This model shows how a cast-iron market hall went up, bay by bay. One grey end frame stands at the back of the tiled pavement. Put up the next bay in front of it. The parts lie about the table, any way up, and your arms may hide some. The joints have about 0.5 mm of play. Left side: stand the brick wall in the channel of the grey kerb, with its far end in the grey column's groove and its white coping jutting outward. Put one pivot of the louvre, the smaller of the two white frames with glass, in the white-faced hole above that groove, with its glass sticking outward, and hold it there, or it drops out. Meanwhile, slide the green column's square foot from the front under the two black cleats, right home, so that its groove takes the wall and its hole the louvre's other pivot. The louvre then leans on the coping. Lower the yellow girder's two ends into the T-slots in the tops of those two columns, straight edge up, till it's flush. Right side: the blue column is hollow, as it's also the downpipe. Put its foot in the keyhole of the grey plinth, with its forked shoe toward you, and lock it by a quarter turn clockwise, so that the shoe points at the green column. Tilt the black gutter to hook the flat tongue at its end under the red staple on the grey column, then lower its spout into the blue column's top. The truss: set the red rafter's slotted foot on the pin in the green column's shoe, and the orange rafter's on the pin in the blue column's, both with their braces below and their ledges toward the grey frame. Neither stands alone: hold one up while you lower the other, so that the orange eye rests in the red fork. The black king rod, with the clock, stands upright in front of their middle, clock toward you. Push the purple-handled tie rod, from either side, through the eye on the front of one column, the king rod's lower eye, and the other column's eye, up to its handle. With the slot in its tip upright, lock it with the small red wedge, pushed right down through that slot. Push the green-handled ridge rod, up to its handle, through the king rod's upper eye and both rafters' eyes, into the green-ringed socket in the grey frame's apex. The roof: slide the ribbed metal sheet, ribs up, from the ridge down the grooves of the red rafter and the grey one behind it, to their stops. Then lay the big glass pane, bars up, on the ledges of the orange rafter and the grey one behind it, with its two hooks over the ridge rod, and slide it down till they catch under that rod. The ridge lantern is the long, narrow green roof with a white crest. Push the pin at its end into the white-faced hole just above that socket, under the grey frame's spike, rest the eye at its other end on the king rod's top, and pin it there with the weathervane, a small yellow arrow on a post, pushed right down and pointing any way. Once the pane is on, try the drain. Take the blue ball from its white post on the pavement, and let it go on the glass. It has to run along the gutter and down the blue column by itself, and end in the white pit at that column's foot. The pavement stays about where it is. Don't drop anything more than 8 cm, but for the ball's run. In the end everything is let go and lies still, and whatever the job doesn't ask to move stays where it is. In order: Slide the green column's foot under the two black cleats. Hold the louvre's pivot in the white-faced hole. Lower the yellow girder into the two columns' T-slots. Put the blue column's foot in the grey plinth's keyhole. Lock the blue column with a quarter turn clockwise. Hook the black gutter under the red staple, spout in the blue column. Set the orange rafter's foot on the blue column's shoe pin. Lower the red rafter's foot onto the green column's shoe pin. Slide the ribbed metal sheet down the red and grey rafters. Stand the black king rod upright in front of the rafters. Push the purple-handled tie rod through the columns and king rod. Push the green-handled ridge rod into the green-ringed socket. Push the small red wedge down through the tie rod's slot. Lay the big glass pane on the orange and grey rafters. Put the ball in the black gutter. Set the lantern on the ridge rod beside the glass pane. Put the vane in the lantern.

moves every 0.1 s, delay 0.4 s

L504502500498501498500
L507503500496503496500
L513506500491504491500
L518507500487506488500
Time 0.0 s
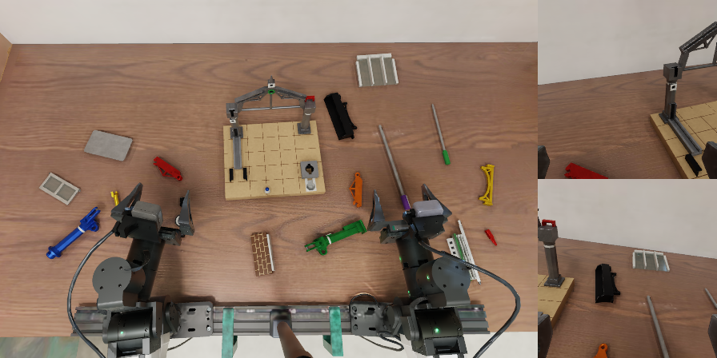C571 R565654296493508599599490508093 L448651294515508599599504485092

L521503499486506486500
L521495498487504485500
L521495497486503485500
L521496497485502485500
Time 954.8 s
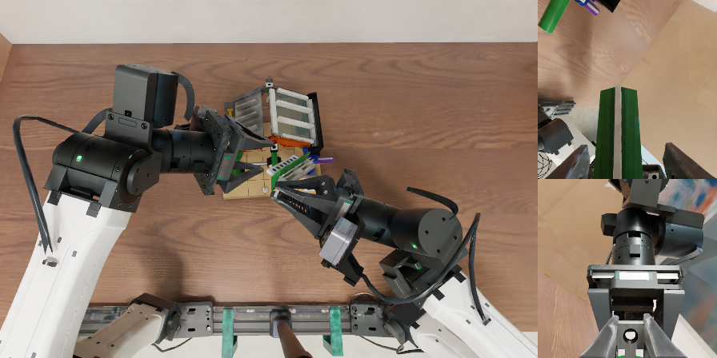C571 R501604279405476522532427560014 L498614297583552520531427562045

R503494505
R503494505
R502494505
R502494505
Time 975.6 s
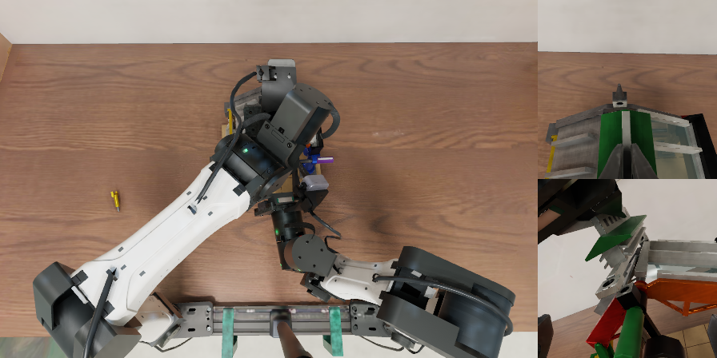C571 R502643307481488597583551522092 L501628333497551586600498505005

hold
R500500497499499499500 L500502502
R500501494498498499500 L500503503
R501498489496495500500 L500505504499499500496
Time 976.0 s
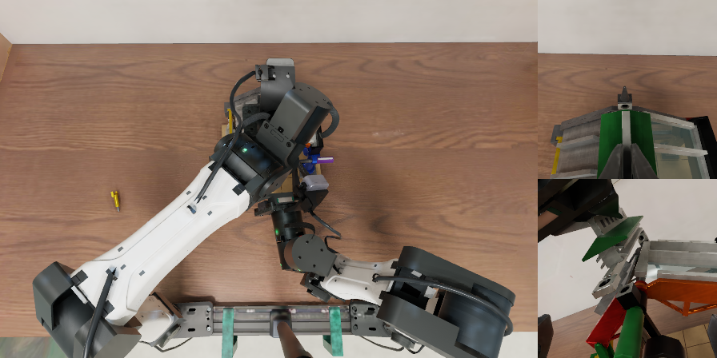C571 R502643307481488597583551522092 L500628333496551586600499505005

R503495485495493502500 L501508505
R505493486496494505500 L501508505
R505498486496494505500 L502507504
R504503487495493503500 L502505503
R504503487495493502500 L503505503499500500496
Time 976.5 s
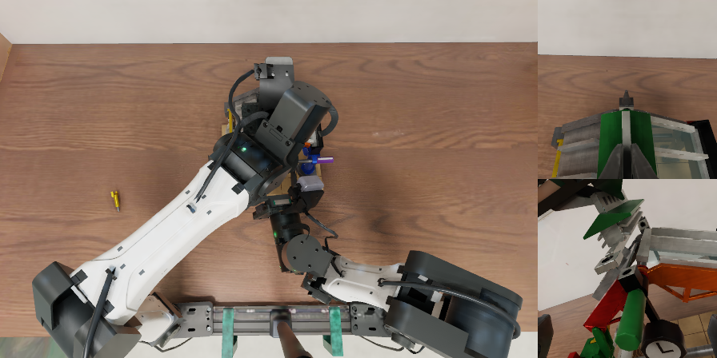C571 R501645305478495597585547522092 L500628334496551586600498506005

R503501487496493503500 L503506503
R502502489497494503500 L503506503
R503504490497494503500 L503504502
R503505489496494502500 L503503502
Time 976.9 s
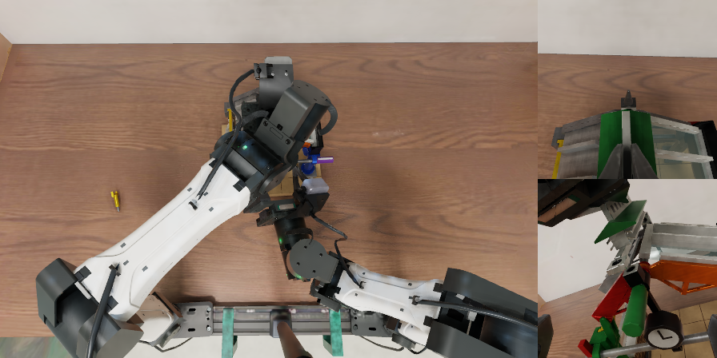C571 R502644302474499597584549523092 L500629334495551586600499507005

R503504491497495502500 L503503502
R503502493498496503500 L503503502
R503504495499497502460 L503503502
R503505495499497501460 L502502502
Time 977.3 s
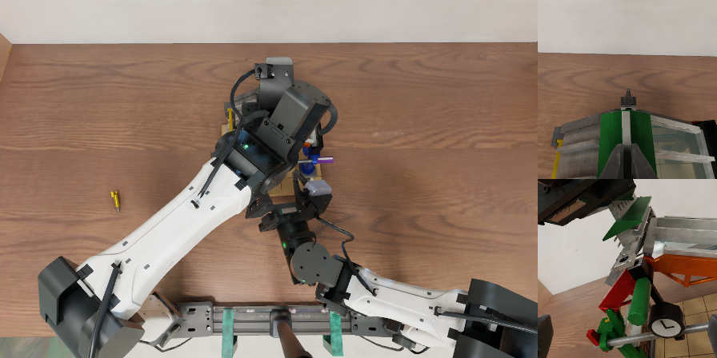C571 R502644299470502595583550525092 L500629335495551586600499507005

R503505496499498501460 L502500501
R503505496499498501460 L501498501
R503504496499498501460 L501498501
R503504496499498501479 L501498501
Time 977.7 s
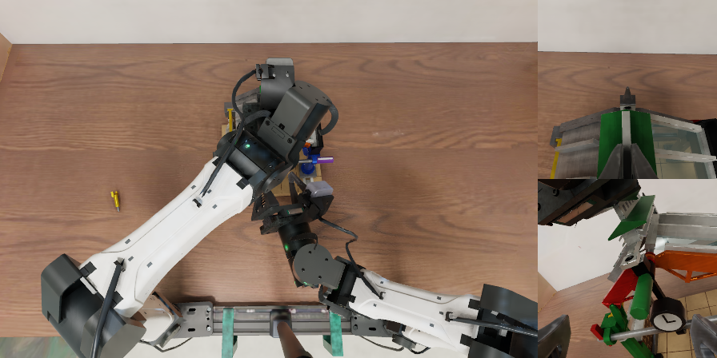C571 R502644299469502595582551525053 L500631335494552585600500507005

R503504496 L502498500
R504504496 L502498500
R504504496 L502498500
R504504496 L502498501
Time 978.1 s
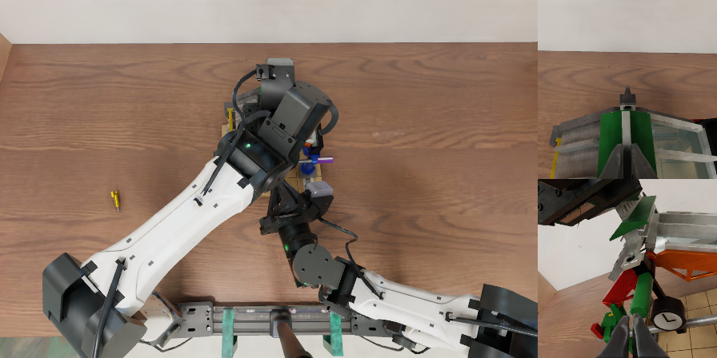C571 R502644299469503595582552526000 L500631335494552585600500507005

R504505496 L502498500
R504504496 L502498500
R502503497 L502498500
R501503497 L501498500
R501503498 L501498500
R502503498 L502498500
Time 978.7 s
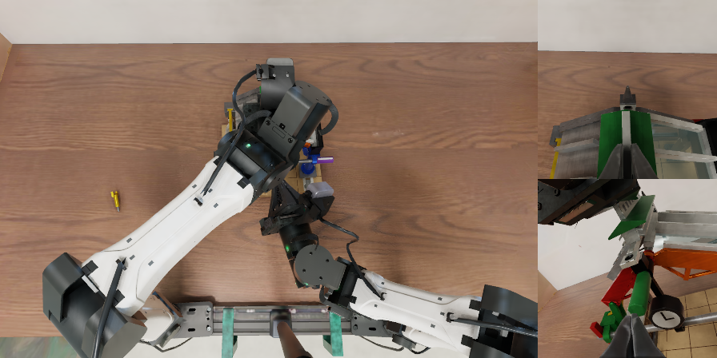C571 R503644298469503595582552525000 L500631335494552585600500507005

R502503498 L501498500
R502503498 L501498500
R502503498 L501498500
R502503498 L501498500
R502502498 L501498500
L501498500
L501498500
L501498500
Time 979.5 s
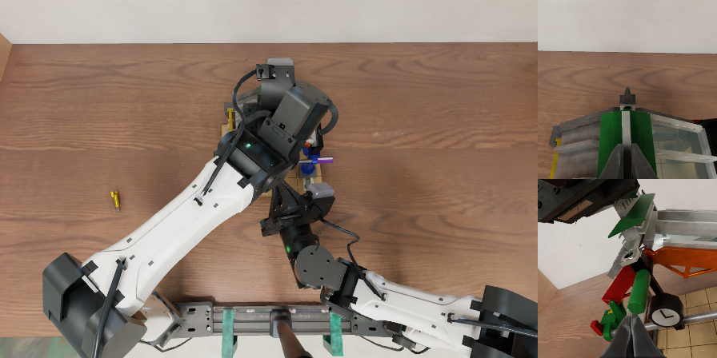C571 R503644298468503595581552526000 L500631335494552585600500507005

L501498500
L501498500
L501498500
L501498500
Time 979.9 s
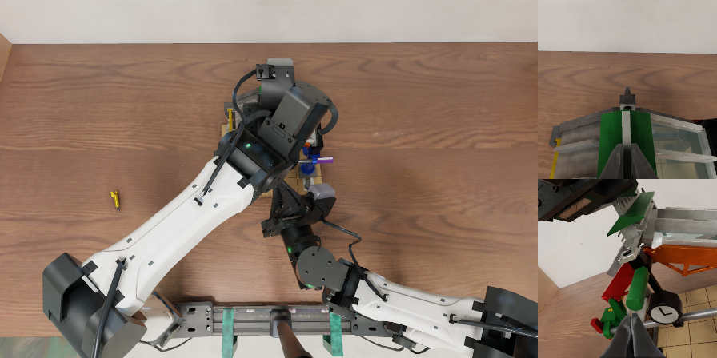C571 R503645298467503594581552526000 L500630335495552585600500507005

L501498500
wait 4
R500500504501499500500 L501500502
R499500507 L501501503499500500496
R499500507 L501502503
R500502508501500499500 L500505503
R500502508 L499507503
R500503509502500499500 L498506503
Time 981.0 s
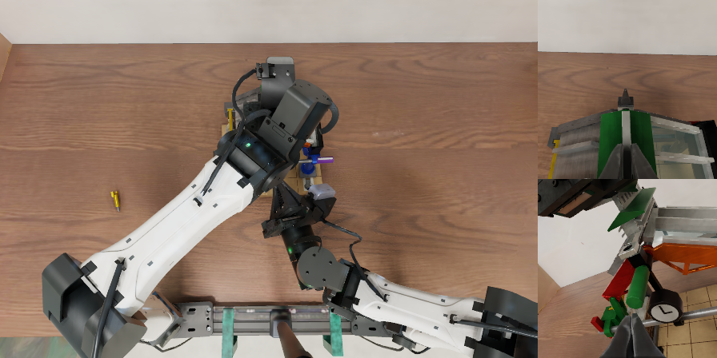C571 R502644297466502594580553528000 L501629335495551586600498506005

R500503509 L498505503
R500504508501500497500 L497505504499499500496
R500504508501500496500 L497504505
R501502509502500497500 L497504506
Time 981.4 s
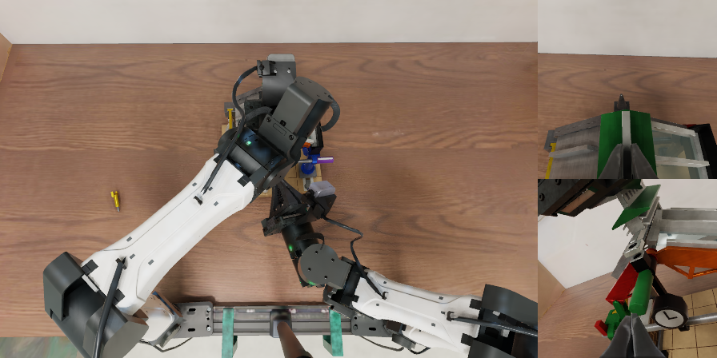C571 R502644299465501594578555529000 L501629336496551586600498506005

R501502509502500497500 L497504507
R500503507502500497500 L497504507
R500503505501500497500 L497504507
R501504505501501497500 L497504507
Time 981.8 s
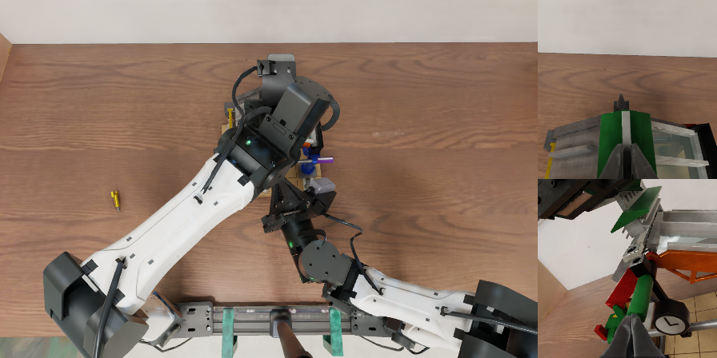C571 R502644300464500593578555530000 L501629336496552585600498506005

R502504505500501497500 L497504507
R502504505500501497500 L497504506
R502504504500501497500 L497504506
R502504504500501497500 L497504506
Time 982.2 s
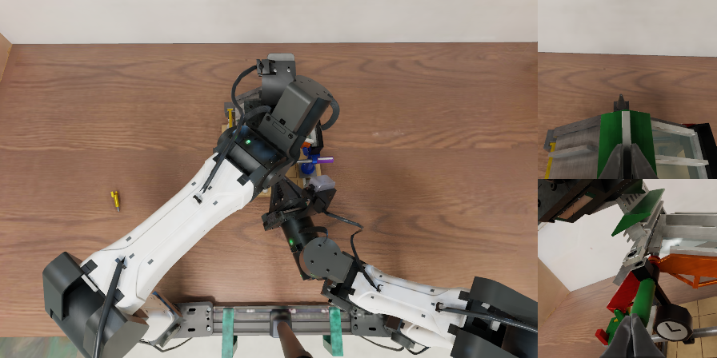C571 R502644301463499593577555532000 L501629336496552585600498506005

R502504504500502497500 L497504506
R502504504500502497500 L497504506
R502504504500502497500 L497504506
R503504504500502497500 L497504506
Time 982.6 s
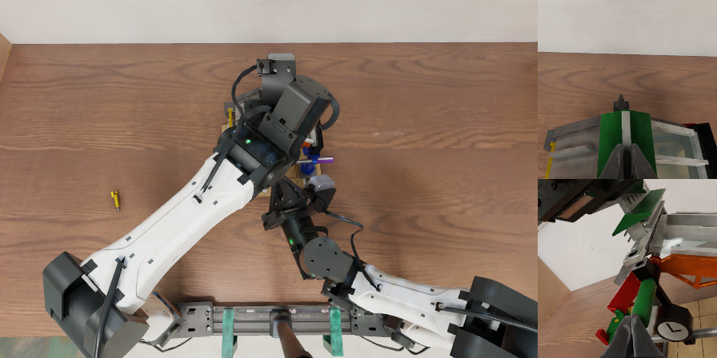C571 R502644301463499593577555532000 L501629336496552585600498506005

R502504504500502497500 L497504506
R502504504500502497500 L497504506
R502504504500502497500 L497504506
R502504504500502497500 L497504506
R502504504500502497500 L497504505
R502502504 L497504503
R502500503 L497504502
R501499502 L497505500
R501499502 L497505499
R501499502 L497505497
R501499502 L497505498
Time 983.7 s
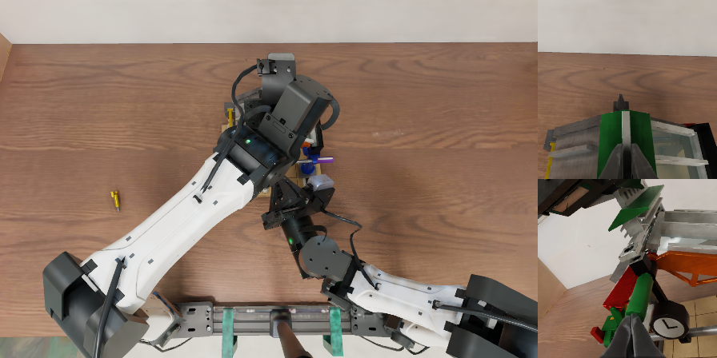C571 R502645302463500593579553532000 L501629336496552585600498506005

R501499502 L497505498
R501499502 L497505498
R501499502 L497505498
R501499502 L497505498
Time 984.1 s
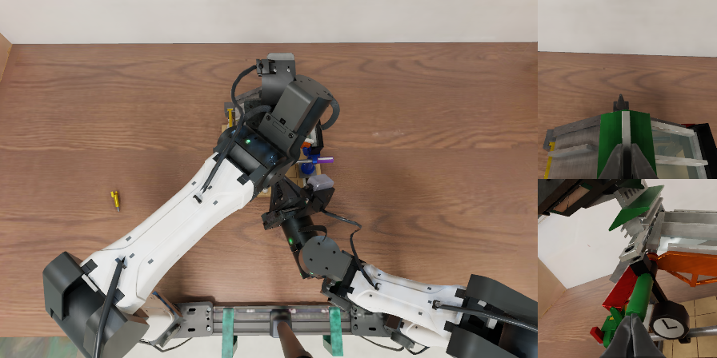C571 R502645302463500593579552532000 L501629336496552585600497506005

L497505498
R501499501 L497505498
L497504498
L497503498
L497501498
L498501498
L498500498
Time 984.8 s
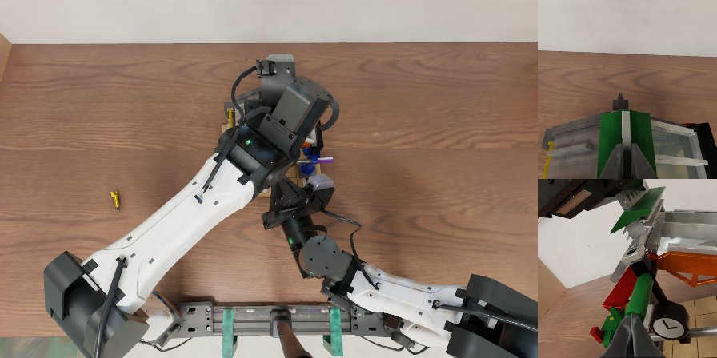C571 R502645302463500593579552532000 L501630336496552585600497506005

L498500498
L498500498
L498500498
L499500498
L498499498
L499499498
L499499498
L499499498
L498499499
L498499500
L497498502
L497498503
L497498503500501500496
L499498503500501499496
L498498504500501498496
L498498505
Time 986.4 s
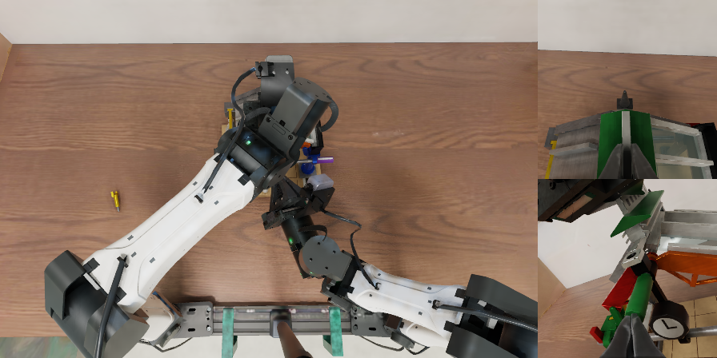C571 R502645302463500593579552532000 L500630336495552585600498508005

L498498504
L498498503
L498498503
L498498502
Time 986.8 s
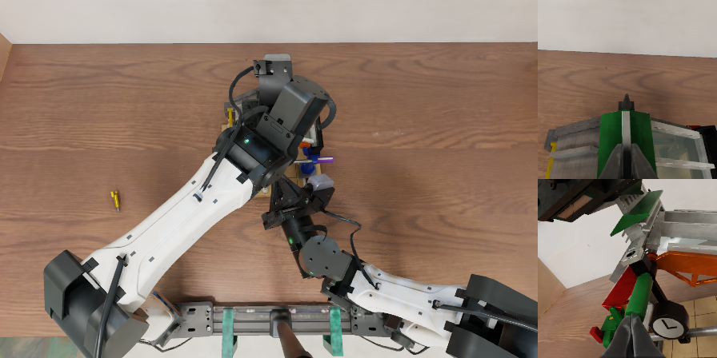C571 R502645302463500593579552532000 L500630337496552585600496507005

L498498502
L498498501
L498498501
L498498501
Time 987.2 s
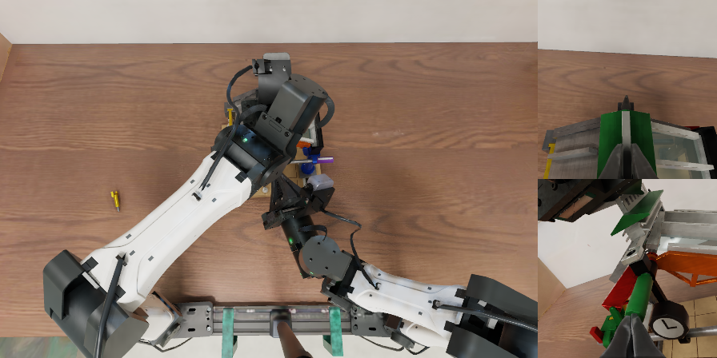C571 R502645302463500593579552532000 L500630337497552585600495507005

L498498501
L498498501
L498498501
L499498501
L499498501
L499498501
L499498501
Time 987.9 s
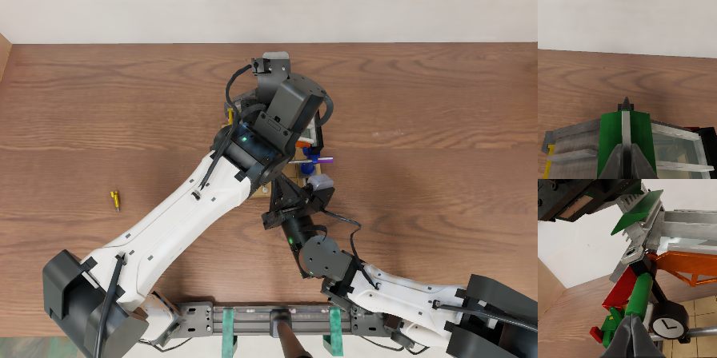C571 R502645302463500593579552532000 L500630337497553585600495506005

R499499498 L498498501500500499496
R499499495500499500500 L498498501
R499499490 L499499501
R499500486
R498500485
R497502483
R492503479500495500500 L499499501
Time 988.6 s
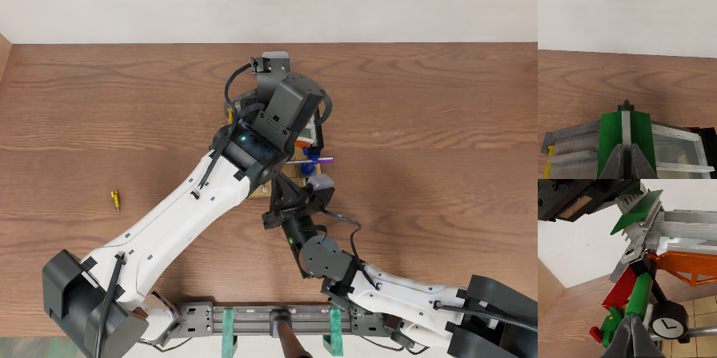C571 R502645302464500593580552531000 L500630338498553585600495506005

R491505478500493499500 L499500501
R492507479500493498500
R493508479500493498500
R492509479499492498500
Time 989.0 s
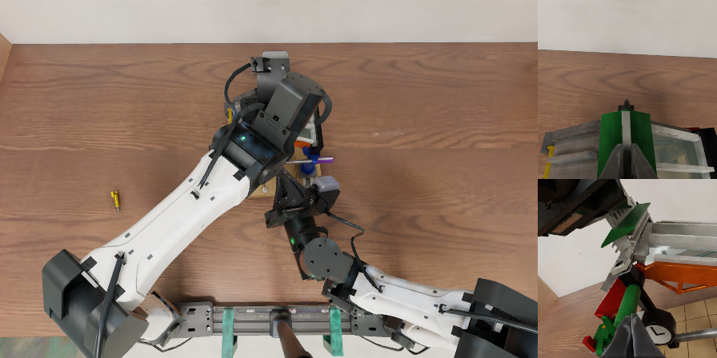C571 R505643301469499595580553527000 L500630338498553585600495506005

R492508481499492498500
R492508483499492498500
R491510484499492498500
R491510484499492498500
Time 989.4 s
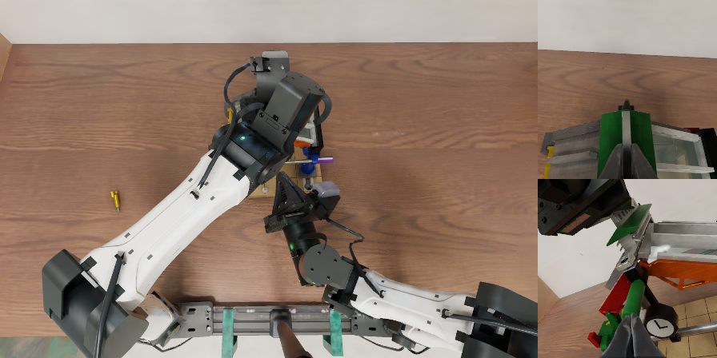C571 R505643299470499595580553526000 L500630338498553585600495506005

R491510485499492498500
R491510485499492498500
R490510485499492498500
R490510485499491498500
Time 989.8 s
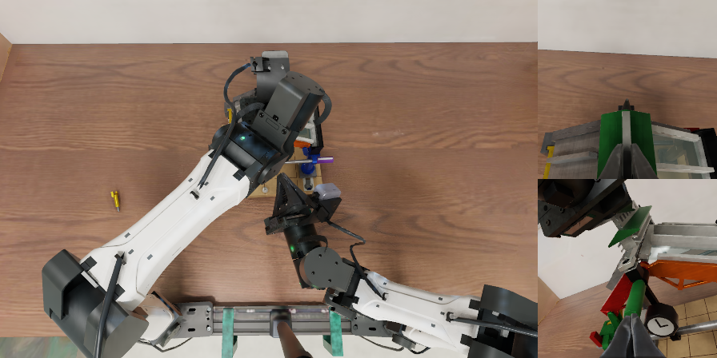C571 R505642298470498595580553526000 L500630338498553585600495506005

R490510485499491498500
R490510485499491498500
R490510485499491498500
R490510485499491498500
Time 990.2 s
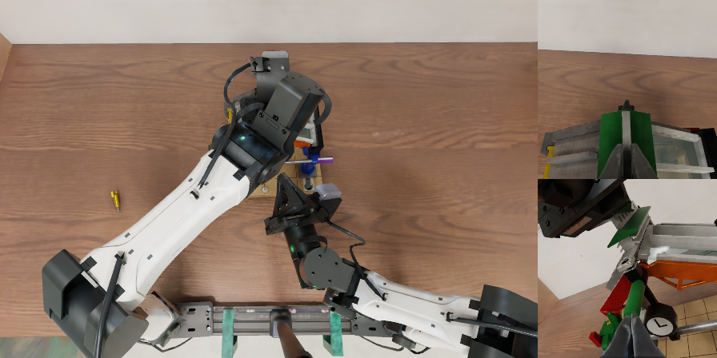C571 R505642298471498596581553526000 L500630338498553585600495506005

R490510485499491498500
R491507488500493499500
R493503492500494500500
R495501496500496500500
R496501497500497500500
R497501497
R497501497
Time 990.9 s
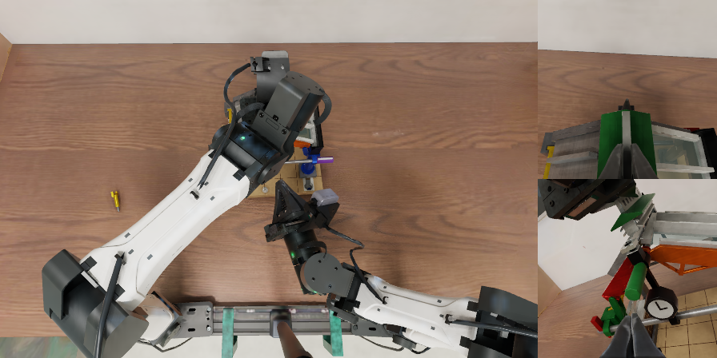C571 R504644296466500594580552529000 L500630338498553585600495506005

R497501497
R497501497
R497501497
R497501497
R497501497
R497500498
R498500499
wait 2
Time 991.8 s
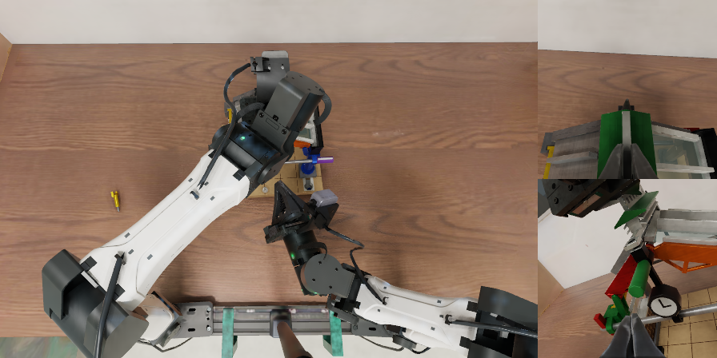C571 R503645295465500594580552530000 L500630338498553585600495506005

hold
L499500500500500500540
L499500500500500500540
L503501497499501500540
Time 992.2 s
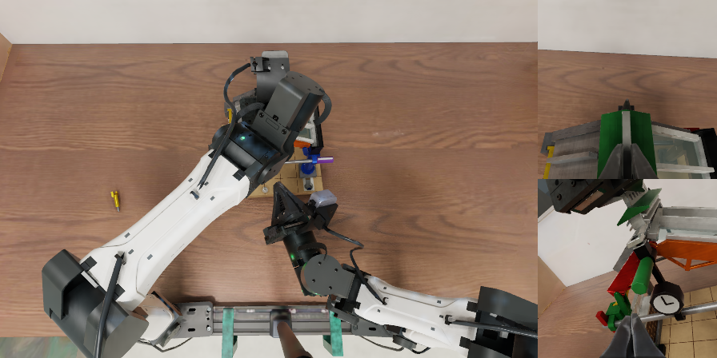C571 R503645295464500593580552531000 L500630338498553585600495506005

L512502493498504500532
L513503493498505500523
L513503493498505500508
L514503492498505500500
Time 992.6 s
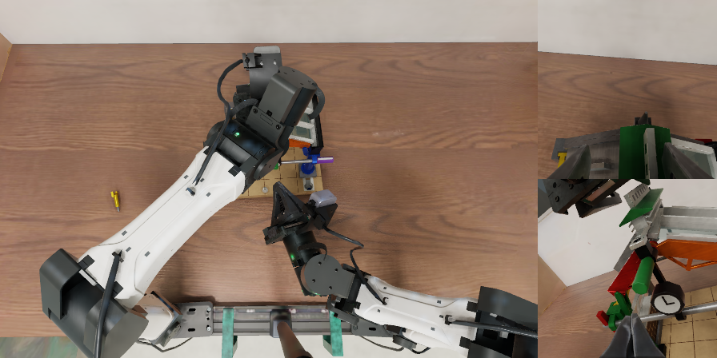C571 R503645295464500593580552531000 L496630340494551586599495510052

L514503492498505500500
L513503493498505499500
L513503493498504499500
L514503492498504499500
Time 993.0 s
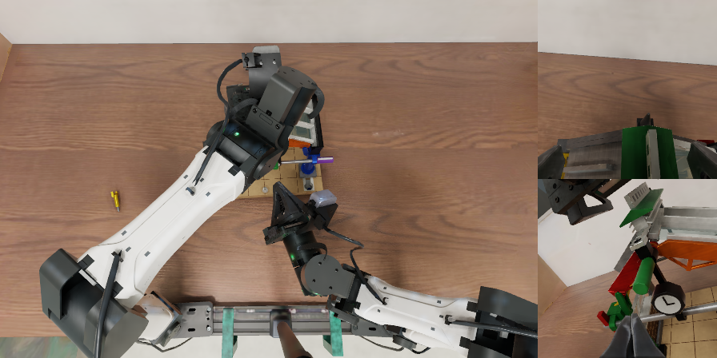C571 R503645295464500593580552531000 L496630340494551586599495510075

L514503492498505499500
L514503493498505499500
L514503492498505499500
L514503492498505499500
L514503492498505499500
L514503492498505499500
L514503492498505499500
L513503493498504499500
L511503494498504499500
L508502496499503499500
L506502497
L506502497
L506502497
L506502497
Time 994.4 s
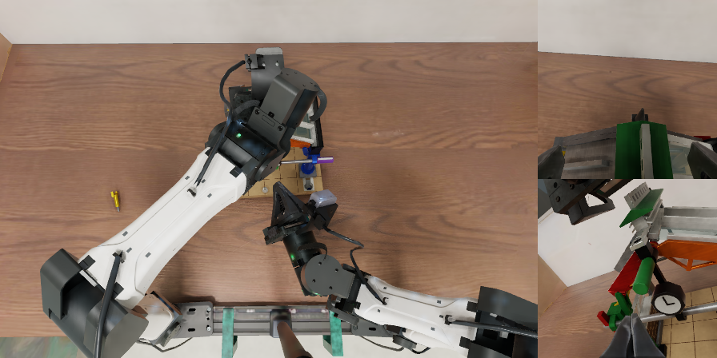C571 R503645295464500593580552531000 L497630339495552585600495509075

L506502497
L506502497
L506502497
L505502497
L504501498
L502501498
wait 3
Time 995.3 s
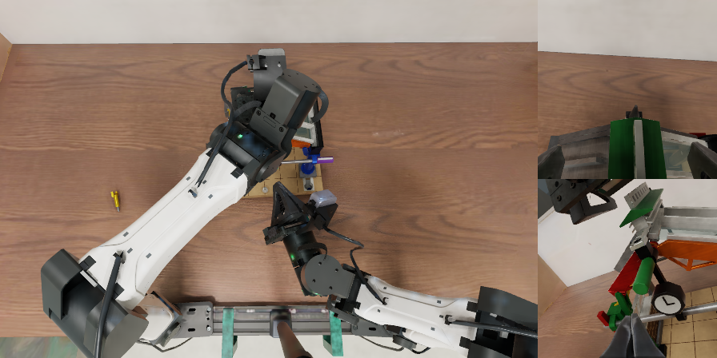C571 R503645295464500593580552531000 L498630339497552585600495507075

hold
L502497497
L503493494
L503483491
L503472490501500498500
L500459491503499496500
L497452491504499495500
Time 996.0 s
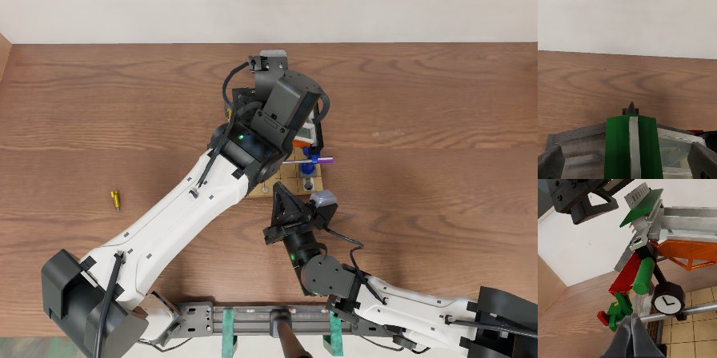C571 R503645295464500593580552531000 L499631338497554584600496506075

L483455491500497495500
L472460492496496495500
L470466495495497494500
L465475496494496493500
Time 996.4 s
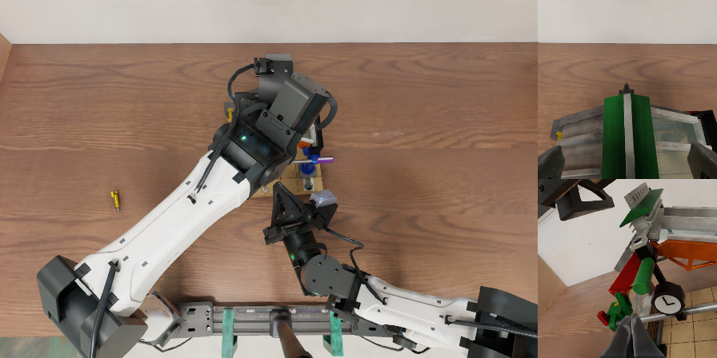C571 R503645295464500593580552531000 L500627333497557582600499505075

L463484493492497493500
L465489493491498493500
L467496493491499493500
L468503493491499494500
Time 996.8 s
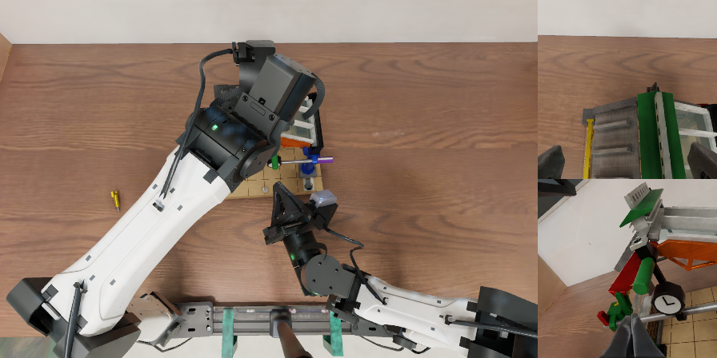C571 R503645295464500593580552531000 L490619329494565576600499508075

L467510492490500495500
L478510494493501497500
L478516492491502498500
L474520491489502498500
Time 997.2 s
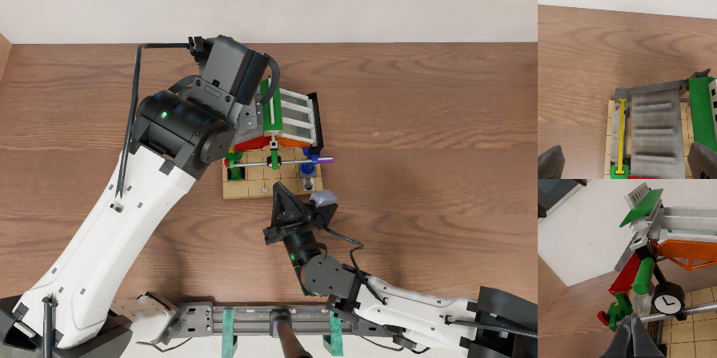C571 R503645295464500593580552531000 L477620326495574567599496513075

L465523489487500499500
L477515492492501499500
L478515492492502498500
L474517491490501498500
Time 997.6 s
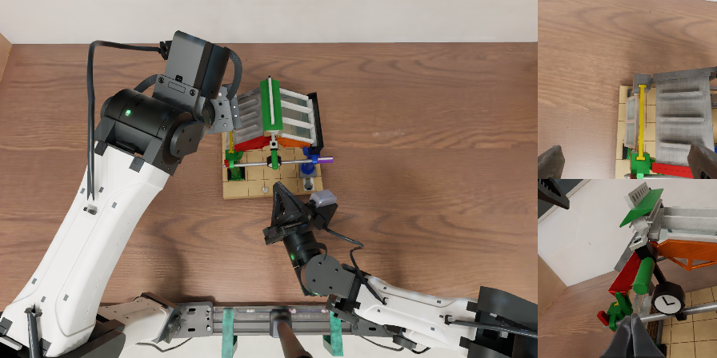C571 R503645295464500593580552531000 L468625323496581559599494514075

L465522489488500498500
L477516493491501499500
L478517492491502499500
L474519491489502498500
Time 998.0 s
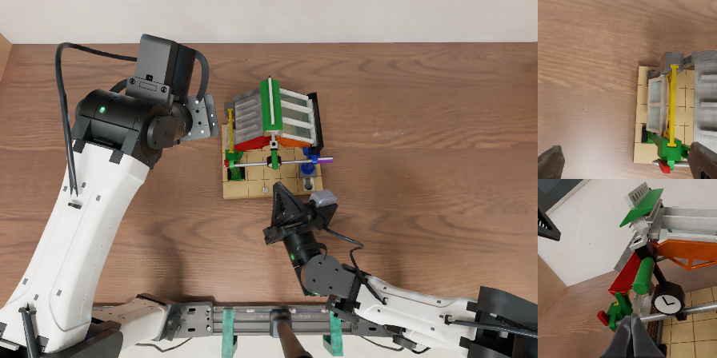C571 R503645295464500593580552531000 L459631321496587549598495517075

L465525489487501498500
L477520494490502498500
L478523495489503498475
L474526493487502498475
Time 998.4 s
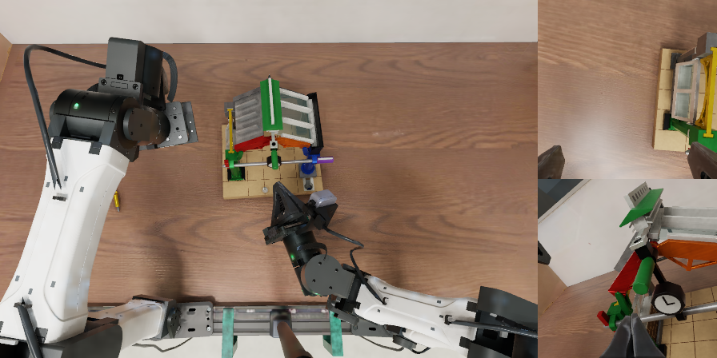C571 R503645295464500593580552531000 L449636317496592540598495519075

L466531491485501498487
L477524494489501498500
L477523494489502498500
L473524492487501498500
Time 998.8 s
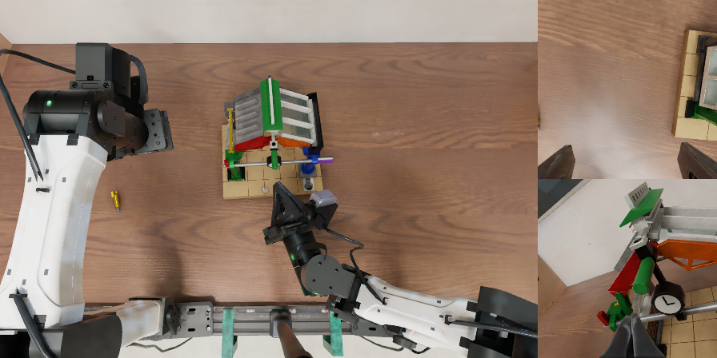C571 R503645295464500593580552531000 L440640314498595531598496521051

L465529490485500498500
L475521495490501498500
L476520496491502498500
L473523494490502497500
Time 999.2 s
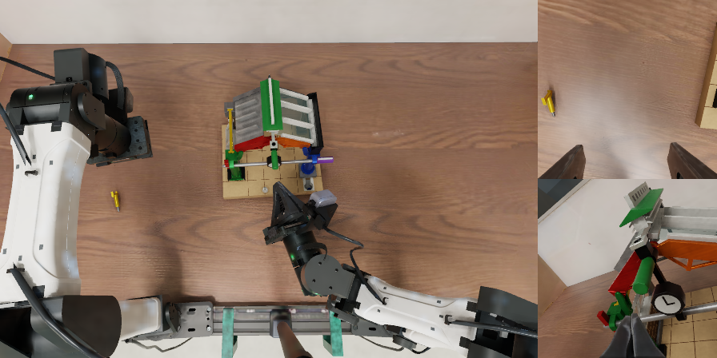C571 R503645295464500593580552531000 L431647311499598519597497522050

L467529493488500497500
L468534493488500498500
L472536493489501498500
L473538493490501499500
